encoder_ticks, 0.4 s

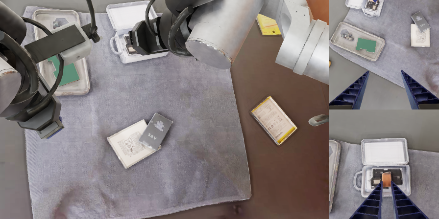R joints -69 -25 72 -57 -51 53 -42, 526 -77 28, 43 7 -90, 17 -99 0, 18. L joints -45 59 -54 -101 70 51 105, 397 123 85, 22 -45 -87, -89 -45 0, 70. Camera 141 201 711, 32 -37 -87, -17 -93 33
1257,1764,2868,1395,1463,2653,1573,18,1533,2716,1433,897,2842,2626,3244,70

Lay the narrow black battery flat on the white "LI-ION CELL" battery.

1259,1766,2869,1399,1464,2651,1573,33,1533,2716,1433,897,2842,2626,3244,70
